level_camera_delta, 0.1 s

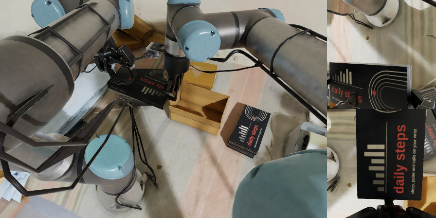R 30 495 512, -5 100 -2, 39 4 92, 1. L -130 471 581, 43 89 -16, -81 46 36, 88. Camera 702, 0 73 68, 100 0 0

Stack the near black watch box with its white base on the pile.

R508483473505525511499 L528483505498524499499
